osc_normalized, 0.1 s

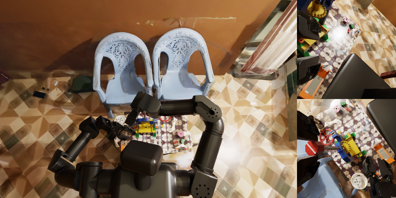R 397 18 440, 13 -7 -99, 48 88 0, 32. L 294 132 227, -17 -69 -71, -67 60 -43, 36. Camera 35 -27 1405, 43 2 -90, 2 -100 -1

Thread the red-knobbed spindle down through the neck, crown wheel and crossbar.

[0.003, 0.001, -0.020, 0.000, 0.000, 0.000, 1.00, 0.000, 0.000, 0.000, 0.000, 0.000, 0.000, 0.12]
